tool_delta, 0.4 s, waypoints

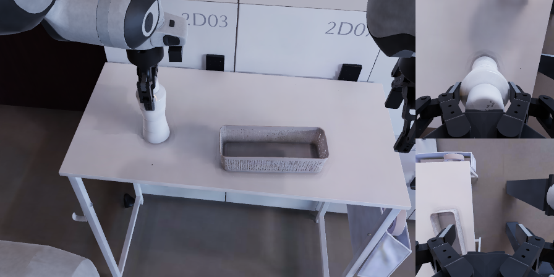R 293 467 418, -1 100 -1, -14 -1 -99, 85. L -126 636 662, 0 100 0, -2 0 -100, 64. Camera 775, 0 77 64, 100 0 0

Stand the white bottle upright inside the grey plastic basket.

L504501454500500500460
